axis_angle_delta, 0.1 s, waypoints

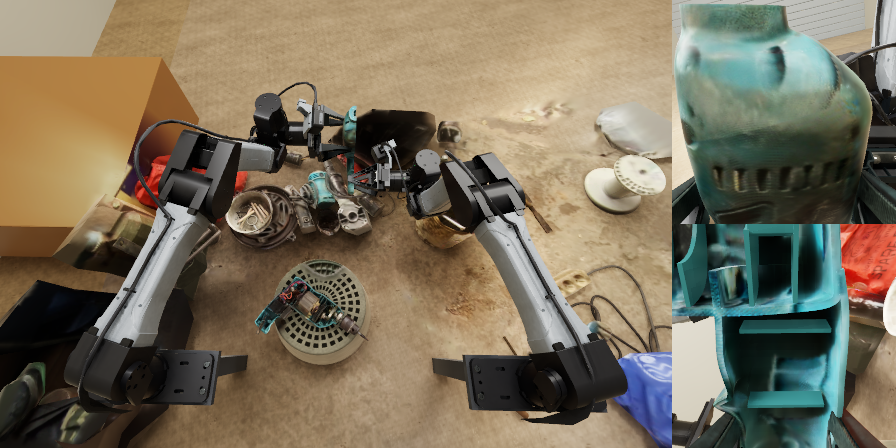R 451 -28 353, 1 100 -1, 23 -1 -97, 41. L 522 -8 447, -1 -100 0, -98 1 -21, 71. Camera 49 5 1041, 38 1 -93, 2 -100 -1

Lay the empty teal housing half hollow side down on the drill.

right position: -0.1 0.0 0.1; rotation: -0.69 -0.33 0.65 0.2; gripper: 0.0
left position: 0.3 -0.3 -1.0; rotation: 0.22 0.57 0.79 2.6; gripper: 5.7
